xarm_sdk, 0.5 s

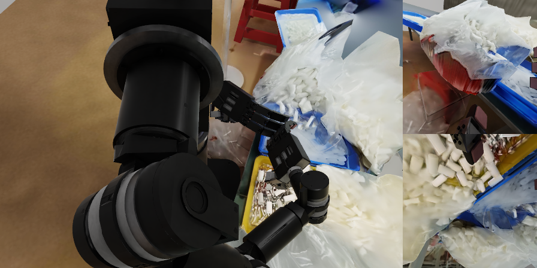R 443 -23 97, -23 24 -94, 55 83 8, 117, tips -37 84 167, 62 208 225, 65 238 202, 65 258 170. L 303 228 62, 23 -48 -85, -96 1 -27, 117, tips -33 -91 165, 48 -213 208, 49 -245 186, 48 -262 153. Base. Camera 129 -630 1154, -2 58 -82, 100 3 0
right.set_servo_cartesian([443.3, -23.3, 96.6, 175.3, -18.8, 147.8])
right.set_gripper_position(850)
right.move_thumb(-37.1, 84.5, 167.0)
right.move_index(61.8, 208.4, 225.4)
right.move_middle(65.1, 238.3, 202.3)
right.move_ring(64.9, 257.6, 170.0)
left.set_servo_cartesian([303.5, 227.7, 61.8, -162.4, -27.2, -99.0])
left.set_gripper_position(816)
left.move_thumb(-33.2, -91.0, 164.7)
left.move_index(47.9, -213.1, 208.5)
left.move_middle(49.1, -244.5, 186.4)
left.move_ring(47.8, -261.8, 153.3)
base.move(0.0, 0.0, 0.0)

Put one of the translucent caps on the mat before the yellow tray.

right.set_servo_cartesian([409.5, -46.4, 89.6, 168.8, -18.5, 145.1])
right.move_thumb(-37.3, 84.5, 166.9)
right.move_index(61.7, 208.4, 225.4)
right.move_middle(65.8, 238.5, 202.4)
right.move_ring(64.5, 257.5, 170.0)
left.set_servo_cartesian([288.2, 213.9, 62.9, -160.3, -24.2, -103.6])
left.set_gripper_position(818)
left.move_thumb(-33.4, -91.0, 164.4)
left.move_index(48.4, -213.1, 208.4)
left.move_middle(49.3, -244.4, 186.3)
left.move_ring(47.8, -262.0, 153.5)
base.move(0.2, 0.0, 0.1)
